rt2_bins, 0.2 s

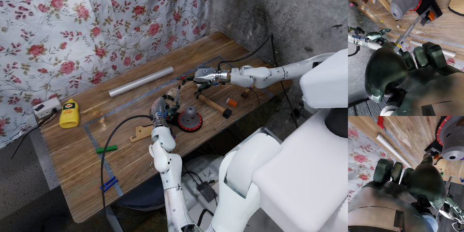R 521 -53 177, 27 51 -82, -80 -35 -48, 68, tips 35 -119 246, 38 -202 247, 37 -138 147, 59 -137 142, 72 -143 123. L 452 96 237, 11 -85 -52, 99 15 -4, 13, tips -29 159 228, -29 184 227, -9 153 138, 12 156 132, 27 165 118. Camera -57 482 1002, 47 -35 -81, -59 -80 0

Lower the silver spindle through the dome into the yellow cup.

0 132 128 129 126 113 121 67 128 128 128 128 128 128 128 128 128 128 128 128 128 128 128 126 91 132 101 126 128 255 128 128 128 128 128 128 128 128 128 128 128 128 128 128 128
